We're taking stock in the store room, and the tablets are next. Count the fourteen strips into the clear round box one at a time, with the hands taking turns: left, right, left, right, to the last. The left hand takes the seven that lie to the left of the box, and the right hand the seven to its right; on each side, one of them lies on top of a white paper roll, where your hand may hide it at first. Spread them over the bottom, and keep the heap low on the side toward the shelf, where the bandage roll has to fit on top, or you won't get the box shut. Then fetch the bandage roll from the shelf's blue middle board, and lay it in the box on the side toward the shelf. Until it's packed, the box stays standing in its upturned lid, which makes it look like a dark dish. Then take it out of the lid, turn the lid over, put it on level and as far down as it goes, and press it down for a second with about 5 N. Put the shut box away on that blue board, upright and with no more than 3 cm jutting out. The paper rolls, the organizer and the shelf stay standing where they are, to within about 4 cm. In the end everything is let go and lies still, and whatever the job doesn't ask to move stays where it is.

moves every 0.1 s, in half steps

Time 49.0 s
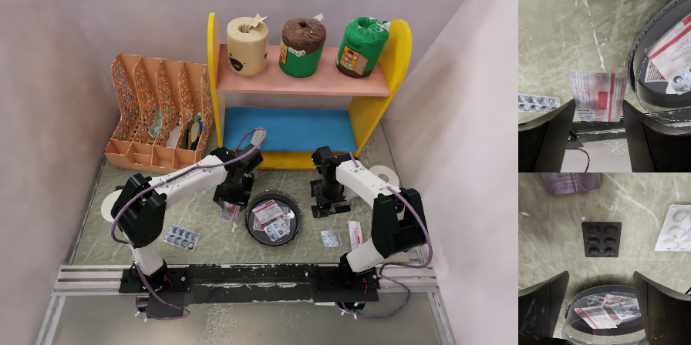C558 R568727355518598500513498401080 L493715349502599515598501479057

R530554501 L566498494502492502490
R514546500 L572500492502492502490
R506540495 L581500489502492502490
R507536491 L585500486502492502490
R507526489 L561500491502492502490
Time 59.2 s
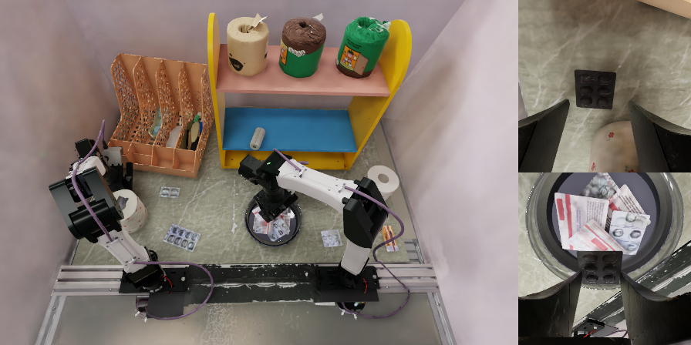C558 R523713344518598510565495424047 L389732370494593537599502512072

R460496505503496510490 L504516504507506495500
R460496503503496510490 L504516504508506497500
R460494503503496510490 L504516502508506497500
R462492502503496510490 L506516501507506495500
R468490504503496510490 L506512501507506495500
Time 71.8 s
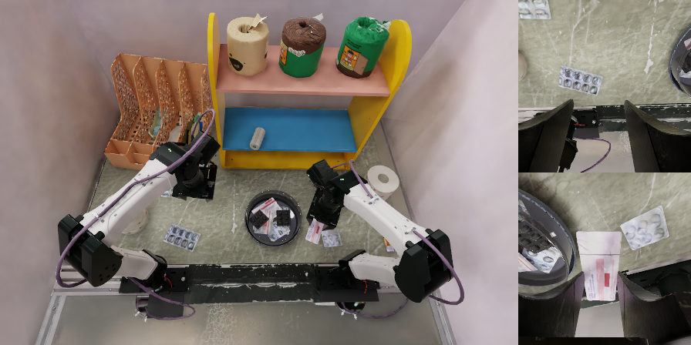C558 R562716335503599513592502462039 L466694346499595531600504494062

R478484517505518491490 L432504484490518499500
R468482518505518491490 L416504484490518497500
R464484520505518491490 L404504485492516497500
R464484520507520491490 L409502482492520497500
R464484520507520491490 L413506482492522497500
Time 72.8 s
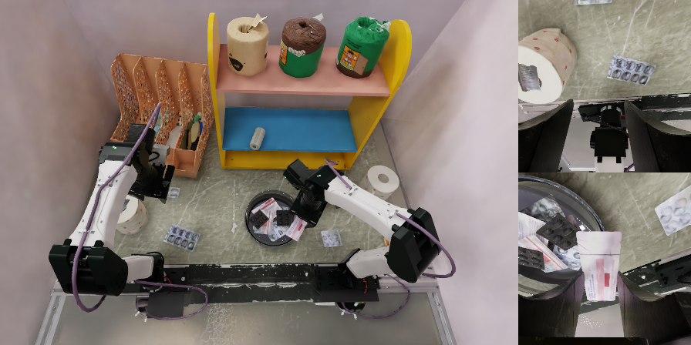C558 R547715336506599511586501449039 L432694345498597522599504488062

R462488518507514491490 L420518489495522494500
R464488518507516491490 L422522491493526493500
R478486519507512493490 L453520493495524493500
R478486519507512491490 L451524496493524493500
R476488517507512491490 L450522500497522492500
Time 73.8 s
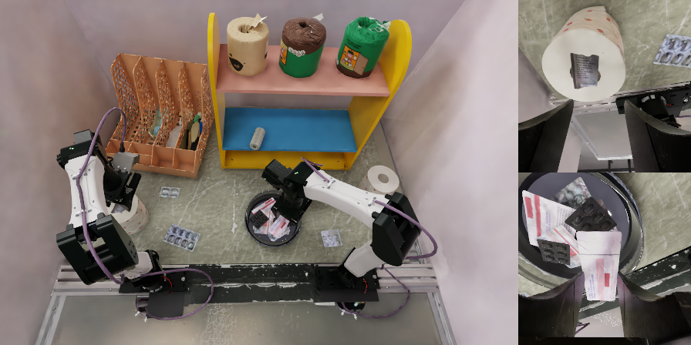C558 R535715338507599511581500441039 L407700341501599513598502478062

R491488513507506491490 L474512517509510495500
R491488513507506491490 L478510519509510495500
R493488513507504491490 L482508518509510495500
R495490513507504491490 L484510518507508493500
R497490512507504491490 L484508516509506493500
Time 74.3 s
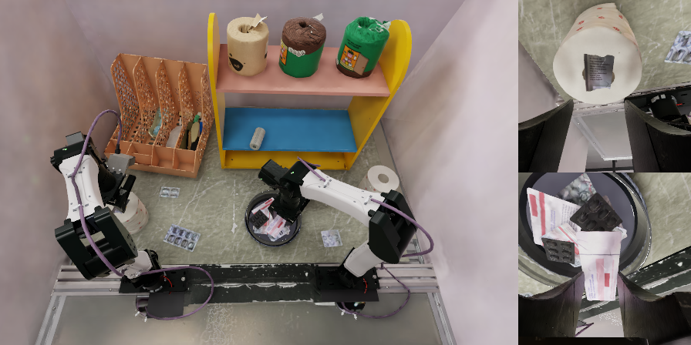C558 R532715338507599510580501439039 L402702341502599511597501475062

R497488512507504491490 L486508518509506495500
R499488512507502491490 L488504517511506495500
R502488514507502491490 L494502519509506495500
R503490512507502491490 L498502516509504495500
R503490512507502491490 L500500516509504495500
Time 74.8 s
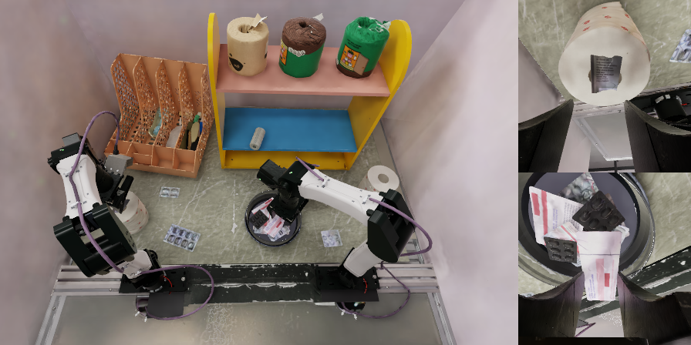C558 R531715338507599510579501439039 L400703341502599511597501474062

R505490511507500491490 L502498516509504495500
R505490511505500493490 L502498516509504495500
R507494507503500494490 L502498514509502495500
R506498503 L501498512508502497500
L501498508
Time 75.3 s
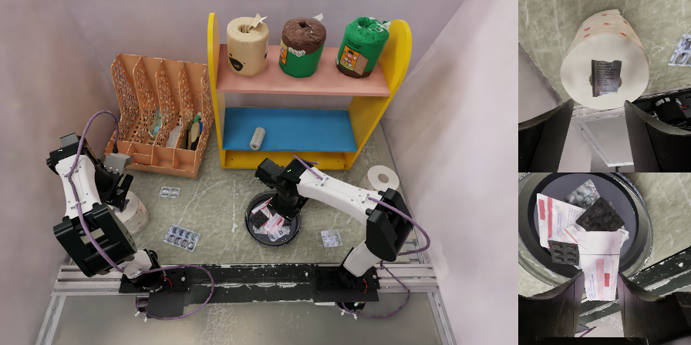C558 R532714340511598513579499439039 L401703342505599515596500473062

L500498504
hold
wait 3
R496526500 L509502509
R496554500 L520506520498496500500
R498578500 L521512522
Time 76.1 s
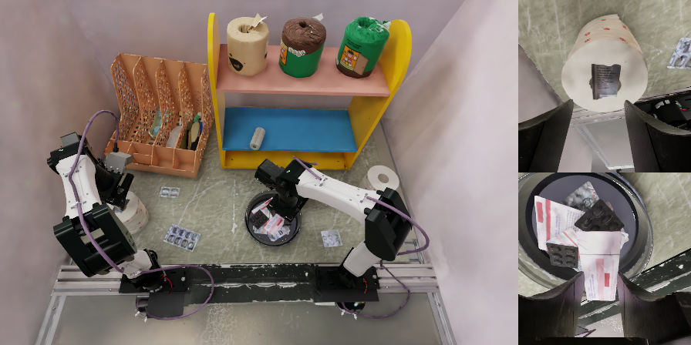C558 R532715340512598513579499439039 L401703343505599516596500473062

R500594500 L516520518
R496576502 L507526509498496500492
R493558505503500506490 L502532502496496500492
R493536505505500506516 L506532497494496501490
R494524503503500506516 L509532491492496499495
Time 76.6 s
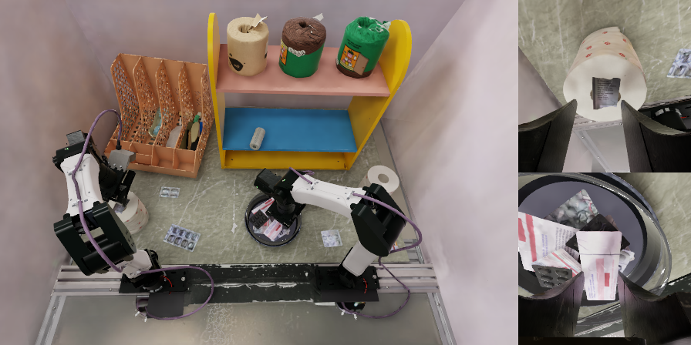C558 R532727340512598513579499439046 L402704347504598519596501473052

R498516500500500502514 L509526491492496499495
R502512496 L509524489492498499500
R506482495 L509522489492498499500
R506452495 L511520487492498497500
R502450498 L509516489492498499500
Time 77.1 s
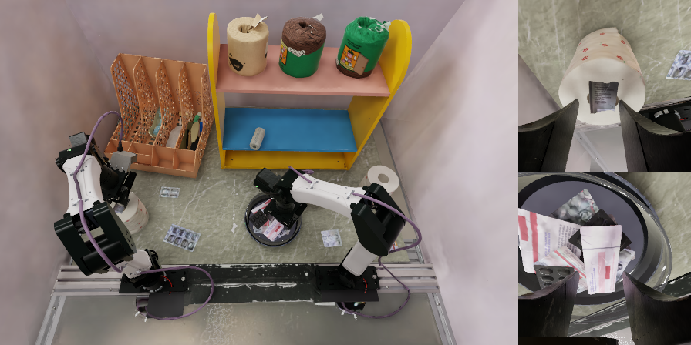C558 R531725341512598513579498439054 L403706346505598518596500474049

R512432497504494502500 L503510492494498499500
R527420491506488499500 L499506494
R539408489508484497500 L498502496
R560420493510480497500
R583446490509478493500
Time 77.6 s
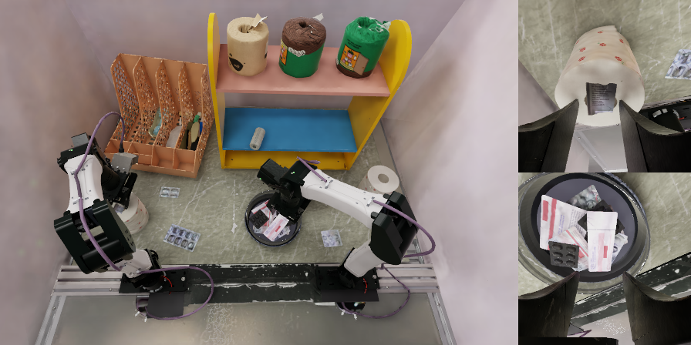C558 R534712340509598519582503443054 L403707346505599516597500474049

R605468486507476491500
R617486485505476489505 L500498498500500500479
R617496483505476487505 L500498498500500500479
R613500485505474489500 L500498498500500500485
R581504487503478490500
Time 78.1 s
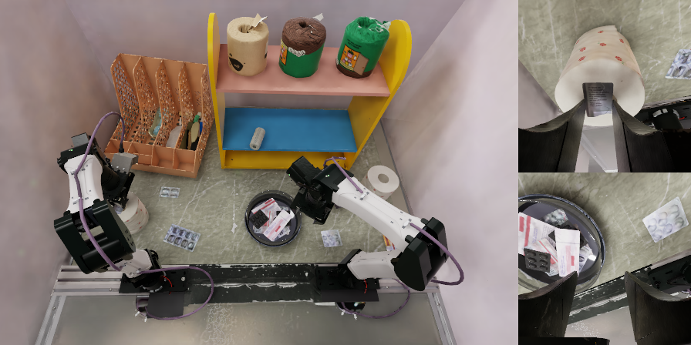C558 R553707339511597524587503450058 L403707346505599516597500474031

R579506489503478492500 L500498498500500500492
R581508489503478492500 L500498498500500500492
R597510487503478492500 L500498498500500500492
R572506492506482495500
R568506492506478495500
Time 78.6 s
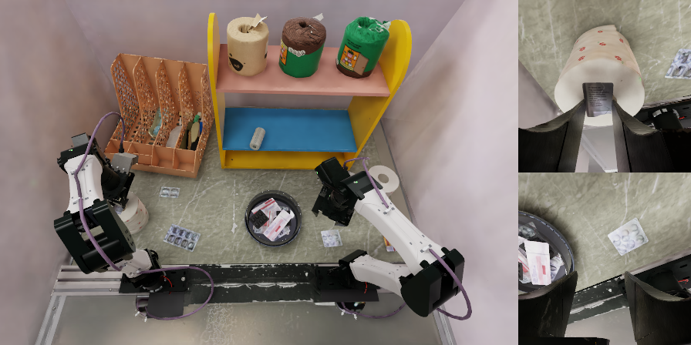C558 R569706337512595528590501456058 L403707346505599516597499474031

R572512492504474496500
R589516490504474496500
R564512495504478498500
R554514496508470499500 L502478502
R556518500508464499500 L502458502500502500490
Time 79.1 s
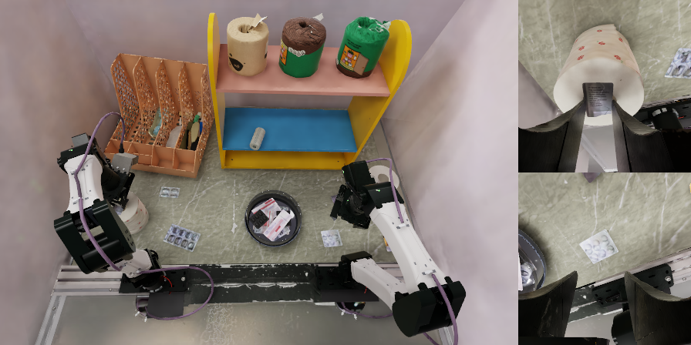C558 R583707335514594530592498462058 L403707345505599515597499474031

R574524498510464501500 L502438502502504502490
R555516504510468501500 L499444506
R549522508512462503506 L528456501502506502490
R552528512514458502506 L558464493500510500490
R572536510516462502500 L580458495500514500490
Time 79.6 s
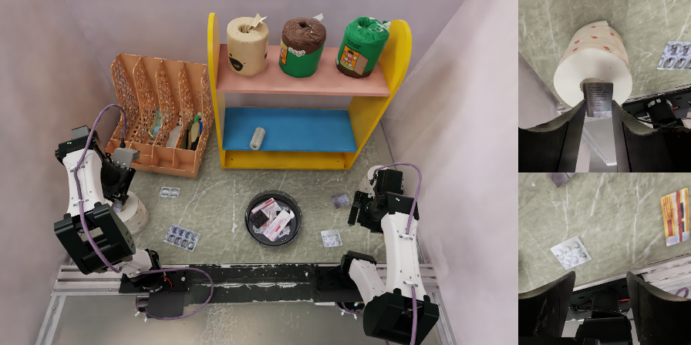C558 R598711332512594532595499468064 L407700346506599514595499470031

R550526514516466500500 L562462497504508502490
R547526521520460498500 L564470495504504502490
R551532524520458498500 L568480494504502502490
R571542518520462500500 L586486498504506502490
R555534520518468500500 L568492496
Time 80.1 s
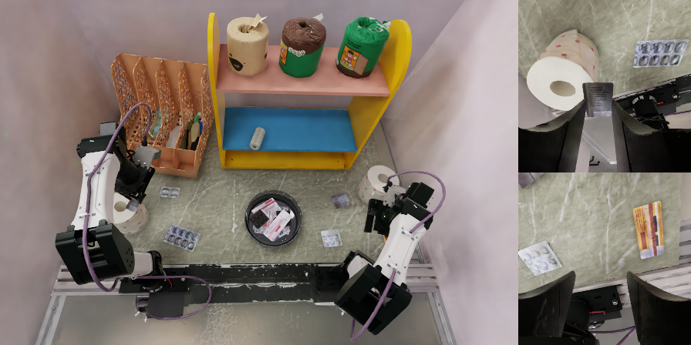C558 R610716330508593536597501477064 L422696345506599515592500461031

R553534526522462497500 L565498490500500500490
R555538526524462495500 L569500488498498500490
R571546522526464495500 L585500488498502500490
R555538520522470496500 L569500490
R549540525523468493500 L565500488502498500490
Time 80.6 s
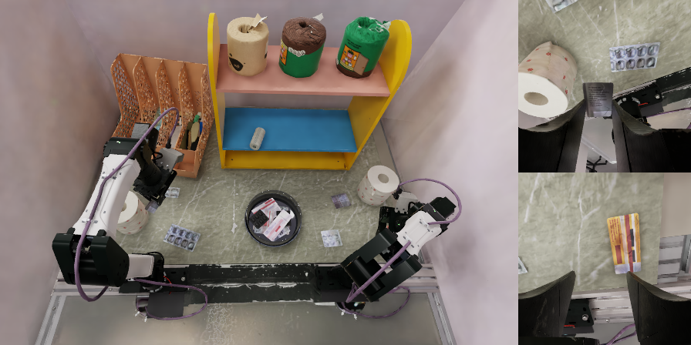C558 R621723330502592539599503488064 L436695344507599513590500456031

R549542527525470493500 L567502490502498502490
R555552522524472495500 L583502490502502502490
R542542519520478496500 L568502494
R525530523519482494500 L564504499504498500490
R509518525519484492500 L569506504504498500490
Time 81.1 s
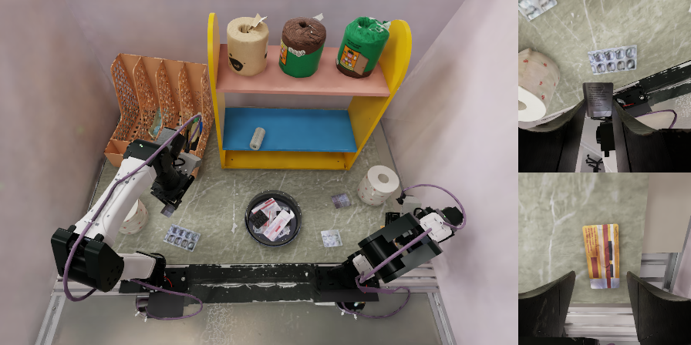C558 R629730330498590543600503498064 L449696341507599512587500451031

R503522522517490494500 L587508504504502500490
R496522519516492498500 L571508508
R494520517514492500500 L572506514506500497490
R496516517514494500500 L576504517510500497490
R496516517514494500500 L595504517510504497490
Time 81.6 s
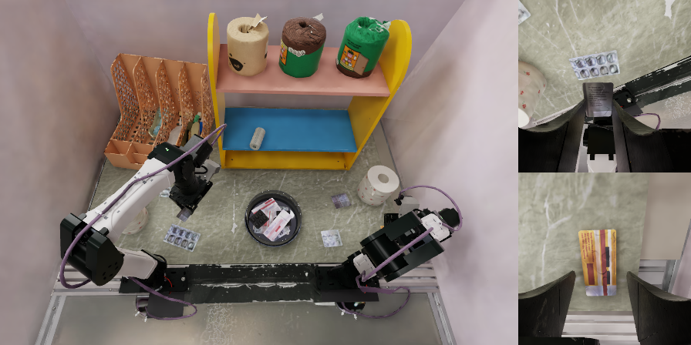C558 R630733331499590544600501500064 L460698339505599510585501447031

R494514515514494500500 L580502517509502495490
R492510515514494500500 L581502519509500495490
R493508513512496501500 L585502518509500495490
R491506513512496501500 L603504516509504495490
R491506513512496501500 L584504516509504493490
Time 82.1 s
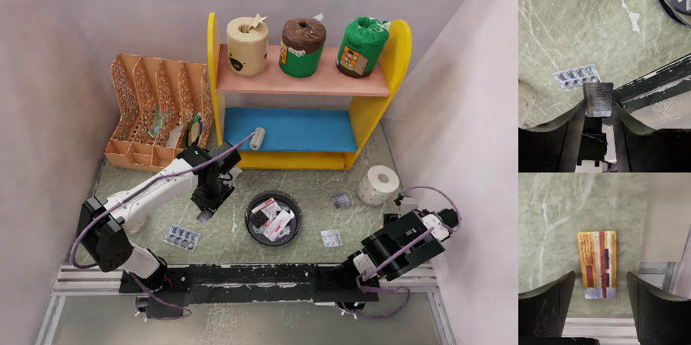C558 R630734331499589545600501501064 L475700338505599509581501441031

R491506513512496501500 L582506515509502493490
R493504511512496501500 L584506514509500493490
R493504509508496501500 L604508512509504493490
R493504505506496503500 L588508512507504493490
R493504505 L586510512507502493490
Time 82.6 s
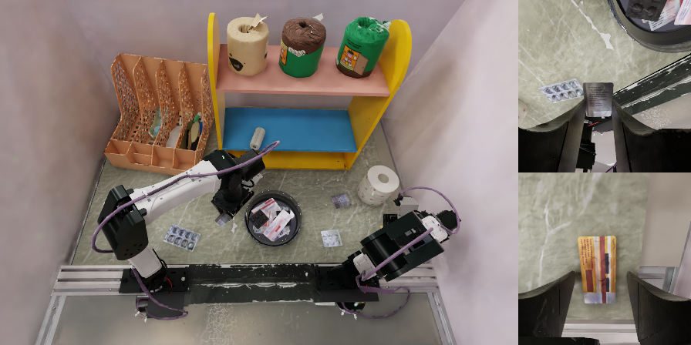C558 R630734332499587549600500502064 L489704337506599509578501437031

R492504503 L588508512507502493490
R492504501 L606510510509506493490
R494504499 L588510510507504493490
R494504499 L586512508507504493490
R494504499 L586512508507502493490
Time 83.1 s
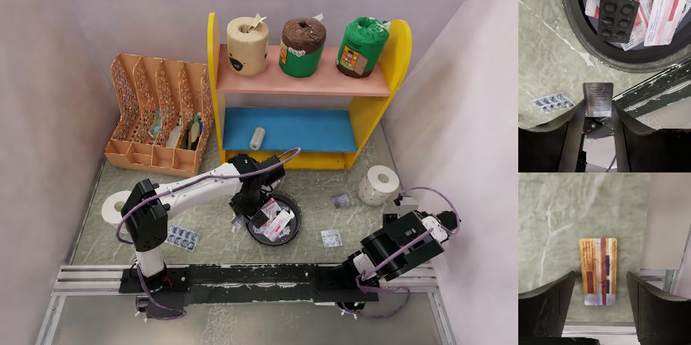C558 R630734333499586550600500503064 L501707337506599509575501434031

R494504499 L604512508507506493490
R494504499 L585512504507506493490
R494504499 L585516502506506495490
R494504497 L583514503506504495490
R494504497 L595514505505506493490
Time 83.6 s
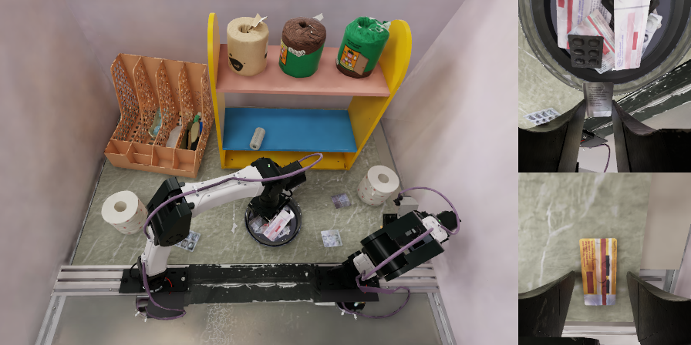C558 R630734333499586550600500503064 L517710337508599510572501430031

R494504497 L578516499506506495490
R494504499 L562514497504504498490
R494504499 L554508498504504498490
R494504499 L555504502504502496490
R494504497 L546506499504504498490
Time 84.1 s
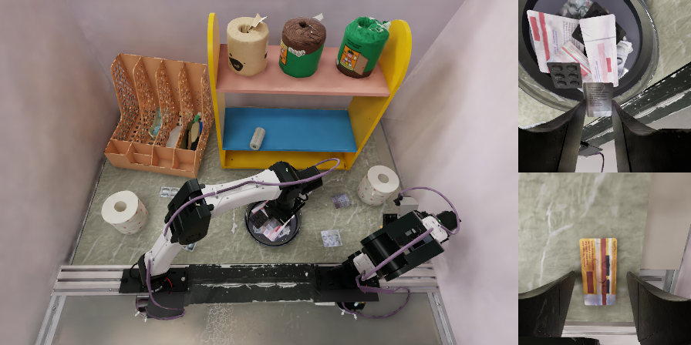C558 R630734333499586550600500503064 L528714337510599510569501428031

R494504497 L538508496
R494504499 L532506496
R494504499 L532504496
R494504499 L530504499504502500490
R494504497 L530504499
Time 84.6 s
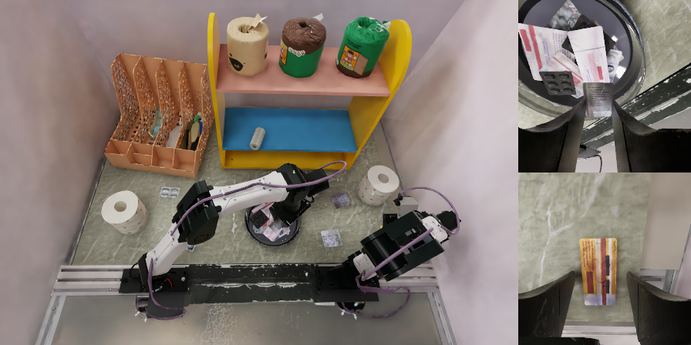C558 R630734333499586550600500503064 L532715336510599510568501427031

R494504497 L528504497
R494504499 L522504497
R494504499 L516500498
R494504499 L514500498
R494504497 L514498500
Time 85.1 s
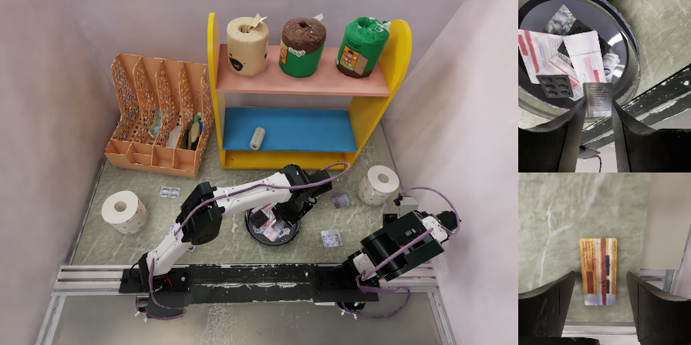C558 R630734333499586550600500503064 L534715336509599510567501426031

R494504497 L514500500
R494504499 L514500500
R494504499 L512500499
R494504499 L508502499
R494504497 L504500502
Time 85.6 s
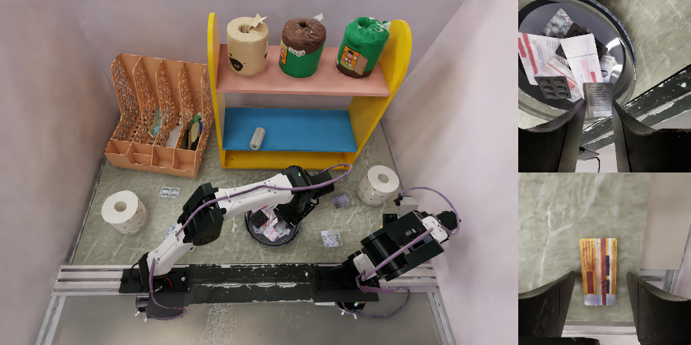C558 R630734333499586550600500503064 L535715336509599511567502426031

R494504497
R494504499
R494504499
R494504499
R494504497
R494504497
R494504499
R494504499
R494504499498502502484 L502524502
R494504497498502502484 L500548502
R494504497496502502470 L498566500
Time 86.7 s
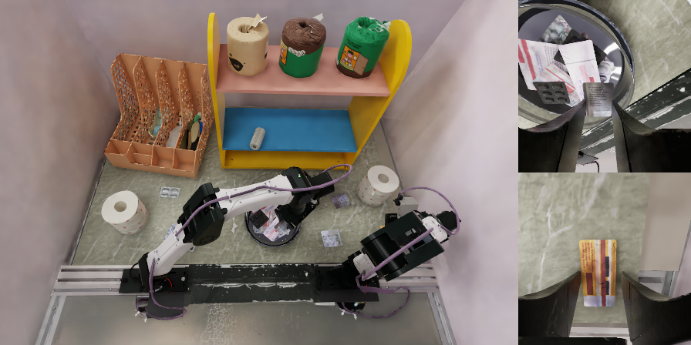C558 R630734333499586551600500503047 L536718336510599512568502426031

R495504493496502502481 L492574499
R495504493494502503486 L498558500
R495504491494502503492 L500548502
R495488493494502503492 L498534502500500498517
R495472493494502503492 L494528501498500500517
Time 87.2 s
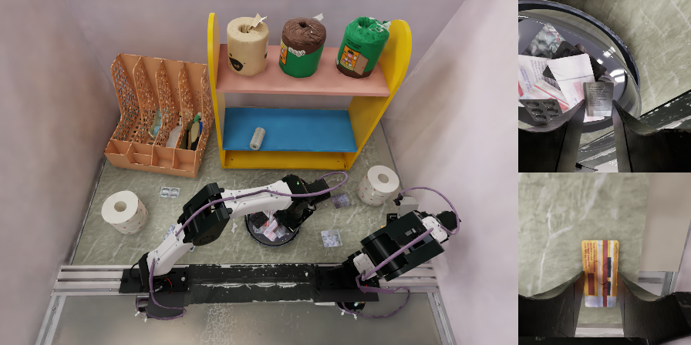C558 R630734333498586551600500503039 L536726336511599513568502426038

R479456494496506502490 L492518499498500502514
R463440496496510500490 L490512497
R454430505499514494490 L489482495
R451430512501518490490 L487452495496502504500
R462450506501518494490 L488448497496502504500
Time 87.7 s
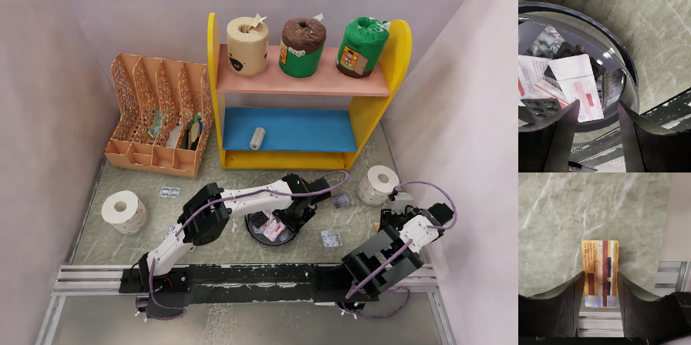C558 R620726333499587550600502500039 L537724337513598513568501426046

R462462502500518498490 L464442504496510504500
R464466500500520498490 L434450508495518507500
R462464504500518496490 L415446510495524509500
R461460509503518494490 L400446520496524504505
R464460506503520494490 L396448524498526500505
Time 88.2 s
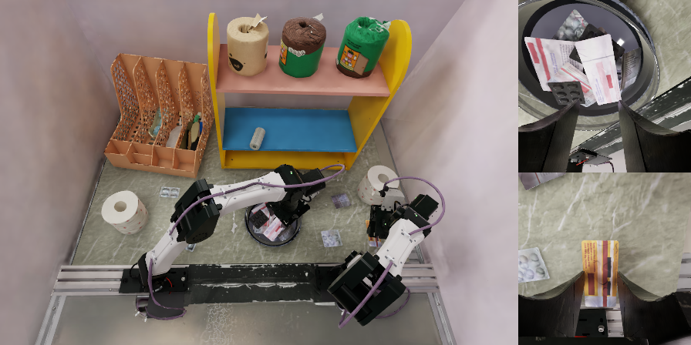C558 R610722333501588548600503493039 L528718340510599512562503422049

R464464506501522494490 L392462521496526498500
R478470504501520494490 L423476513498522496500
R479472506503520494490 L431482514497522494500
R477470509505522493490 L431486516497524494500
R469466512507522491490 L416486520497526494500
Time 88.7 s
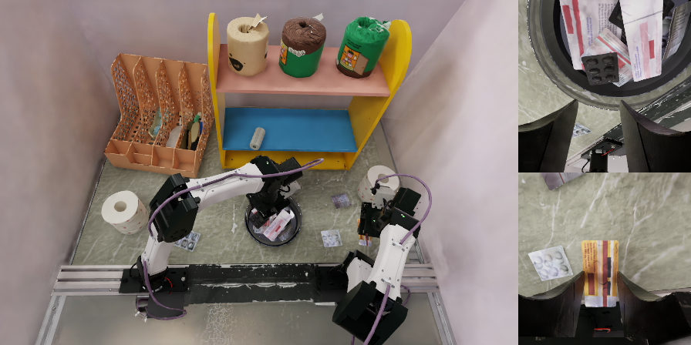C558 R601719333503589546599503487039 L512715345509599510554503416051

R479468512507518491490 L431482516497522494500
R483470512507524491490 L430480518499520492505
R483468514507528491490 L431484516499522492505
R474464519511528491490 L415492514497524494500
R484462520513524490490 L433490510497522494500
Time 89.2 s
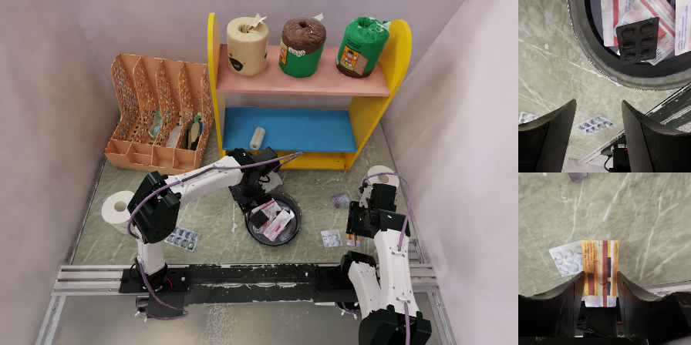C558 R591719332505591542599502483039 L498714350510599509548503412055

R487460524517530492490 L431490514497522492500
R481458528517534492490 L431492512497526492500
R469454532519534492490 L417496512495528494500
R478454535521530492490 L432494508497522494500
R482454536521534494490 L433494510497526494505
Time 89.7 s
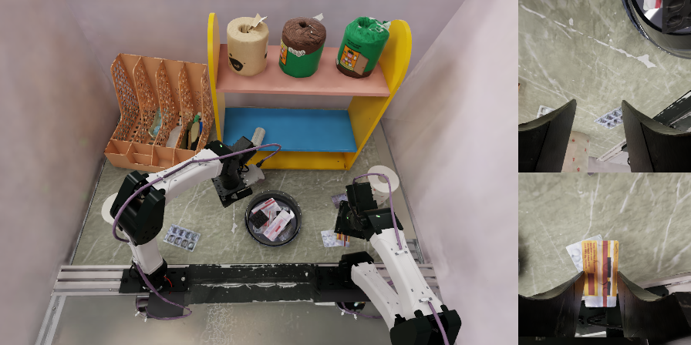C558 R584718332511591540597499475039 L484714356511599508541503409056

R478456537521534494490 L430500506497530492505
R464456536522532496490 L419504509495534493500
R470456538524526497490 L434502504495528494500
R470458538524528497490 L436502507497530492500
R468458538524528499490 L436508503497532492500
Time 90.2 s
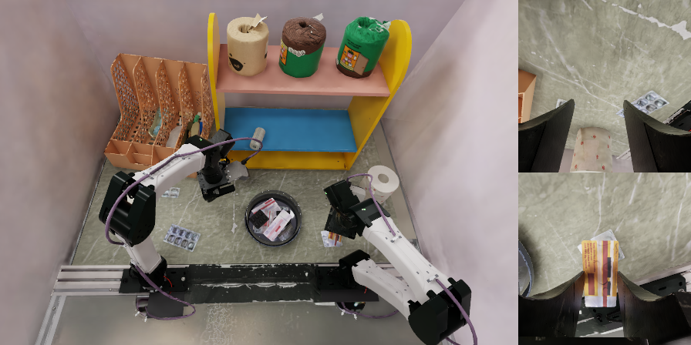C558 R577718332518591537594496465039 L471715361512599505530502405060

R454456541524526499490 L422514503495532493500
R462458541524522501490 L436510503497526492500
R462462539524524501490 L440512505497528492505
R460462537524524501490 L444516504499530492505
R446458538524520501490 L432524506497532492500
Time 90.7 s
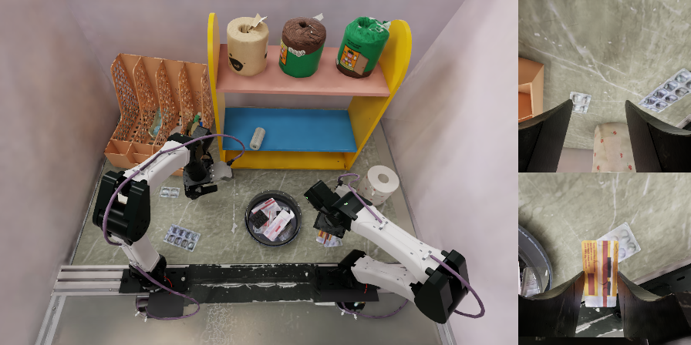C558 R569717333523590536590493457039 L457718365512599503519501402064

R456460539523518503490 L444520502497524492500
R456464539523518503490 L444524502497526492500
R454464538523518503490 L448532504495530493500
R442464539523516503490 L436542503493532493500
R452464536523514503490 L448540500491526493500
